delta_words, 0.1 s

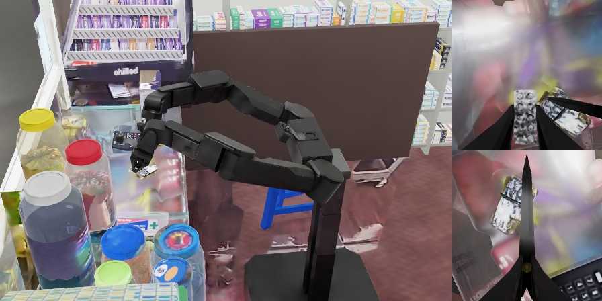R -281 1100 1622, -15 90 -41, -94 0 34, 9. L -311 1083 1479, -42 91 4, 9 0 100, 24. Base. Camera 1151, 0 56 83, 100 0 0

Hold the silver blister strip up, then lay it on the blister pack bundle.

R left 2 down 2 near 19 tipaway 0 close 5 L right 0 tipaway 0 close 6 B500500500
